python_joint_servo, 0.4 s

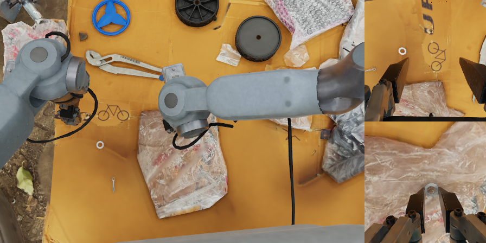R joints -11 75 -79 78 132 -15 57, 308 5 28, 0 0 -100, 16 -99 0, 17. L joints 42 -45 19 -98 -139 -25 -78, 362 223 132, 0 0 -100, 96 -27 0, 61. Camera 120 28 1193, 17 -2 -99, -10 -99 0
right.servo_j([-0.196, 1.313, -1.378, 1.369, 2.303, -0.268, 0.997])
right.gripper.move(0.017)
left.servo_j([0.731, -0.786, 0.331, -1.706, -2.427, -0.429, -1.365])
left.gripper.move(0.061)

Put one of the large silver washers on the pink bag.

right.servo_j([-0.205, 1.317, -1.376, 1.355, 2.296, -0.268, 0.991])
right.gripper.move(0.032)
left.gripper.move(0.062)
